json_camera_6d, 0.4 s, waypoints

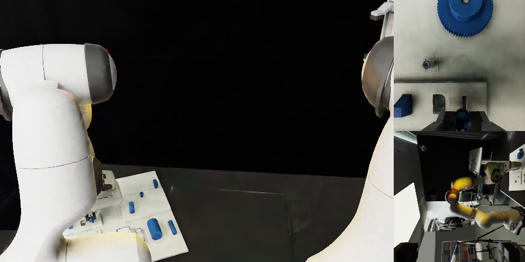R 370 -197 795, -92 29 -25, 10 82 57, 78. L -321 259 1147, 0 84 54, 94 -18 28, 12. Camera 880, 0 -84 -54
{"right": {"position": [0.370, -0.197, 0.795], "rotation": [-0.370, -0.502, 0.782, 0.098, 0.816, 0.570], "gripper": 0.078}, "left": {"position": [-0.321, 0.259, 1.147], "rotation": [-0.329, -0.508, 0.796, 0.944, -0.177, 0.277], "gripper": 0.012}}

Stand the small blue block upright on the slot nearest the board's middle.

{"right": {"position": [0.370, -0.198, 0.795], "rotation": [-0.370, -0.502, 0.782, 0.099, 0.816, 0.570], "gripper": 0.078}, "left": {"position": [-0.321, 0.263, 1.160], "rotation": [-0.337, -0.515, 0.788, 0.941, -0.180, 0.285], "gripper": 0.003}}
